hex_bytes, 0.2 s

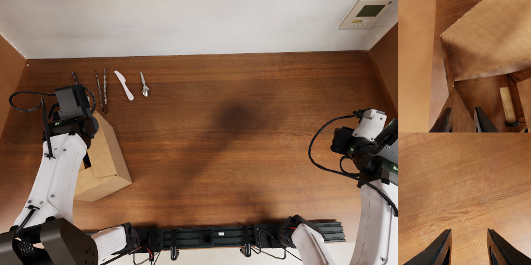R 426 587 228, 20 71 67, 96 1 -29, 30. L -407 600 255, -71 65 27, 70 70 13, 19. Camera 793, 0 93 36, 100 0 0

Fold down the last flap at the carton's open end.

800800800800800800ADA8867DC7AC69A7796E2C91
